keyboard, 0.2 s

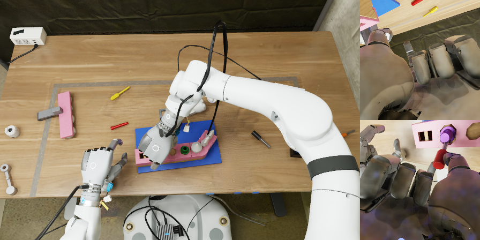R -66 906 290, -14 96 25, 76 -6 65, 16, tips -60 -152 225, -58 -178 226, -31 -146 129, -10 -149 126, 9 -156 117. L -195 927 320, 24 74 62, -31 -55 78, 28, tips -51 146 218, -50 183 219, -20 149 122, 1 151 118, 20 157 110. Camera 1036, 0 91 42, 100 0 0

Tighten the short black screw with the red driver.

R> f1 q6 l2 x16 L> z3
